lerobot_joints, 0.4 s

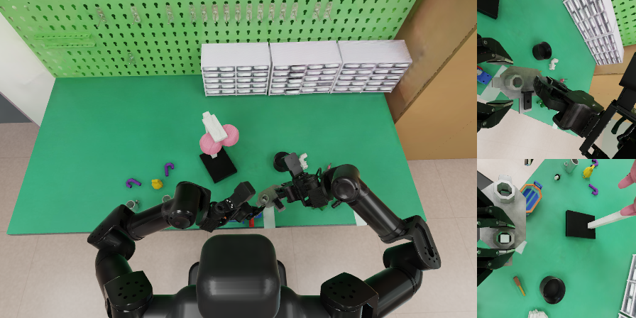R joints -42 -58 40 -118 -116 69 -42, 413 -161 228, 35 37 -86, 55 -83 -13, 28. L joints -42 36 -53 -132 91 60 41, 355 -69 265, 43 -66 -61, -83 -55 1, 53. Camera 28 -7 1248, 45 0 -89, 0 -100 0
{"right_j1.pos": -41.8, "right_j2.pos": -57.9, "right_j3.pos": 40.4, "right_j4.pos": -117.8, "right_j5.pos": -115.6, "right_j6.pos": 68.7, "right_j7.pos": -42.1, "right_grip.pos": 26, "left_j1.pos": -41.9, "left_j2.pos": 35.9, "left_j3.pos": -52.8, "left_j4.pos": -132.4, "left_j5.pos": 91.0, "left_j6.pos": 60.2, "left_j7.pos": 41.5, "left_grip.pos": 49}

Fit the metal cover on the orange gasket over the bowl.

{"right_j1.pos": -41.8, "right_j2.pos": -57.9, "right_j3.pos": 40.4, "right_j4.pos": -117.8, "right_j5.pos": -115.7, "right_j6.pos": 68.7, "right_j7.pos": -42.1, "right_grip.pos": 14, "left_j1.pos": -41.7, "left_j2.pos": 33.0, "left_j3.pos": -55.0, "left_j4.pos": -128.9, "left_j5.pos": 86.1, "left_j6.pos": 59.6, "left_j7.pos": 39.1, "left_grip.pos": 48}
